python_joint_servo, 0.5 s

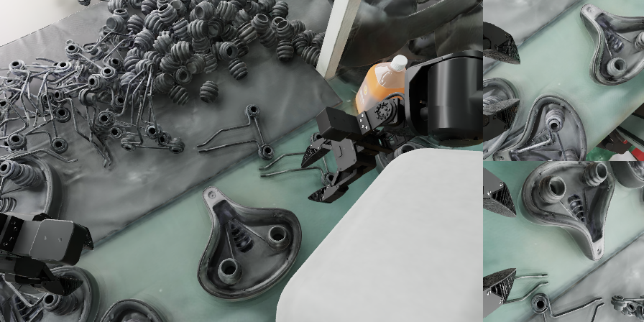R joints -14 -75 34 -134 -47 49 23, 319 -186 118, 17 50 -85, 90 -42 -7, 71. L joints -100 72 -107 -113 11 0 -79, 370 262 229, -17 -19 -97, -77 64 0, 50. Camera 145 87 873, 35 -22 -91, -52 -85 0
right.servo_j([-0.241, -1.303, 0.599, -2.331, -0.819, 0.860, 0.409])
right.gripper.move(0.071)
left.servo_j([-1.744, 1.262, -1.866, -1.968, 0.188, -0.007, -1.375])
left.gripper.move(0.050)

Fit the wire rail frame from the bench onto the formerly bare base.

right.servo_j([-0.257, -1.270, 0.633, -2.015, -0.492, 0.609, 0.714])
right.gripper.move(0.072)
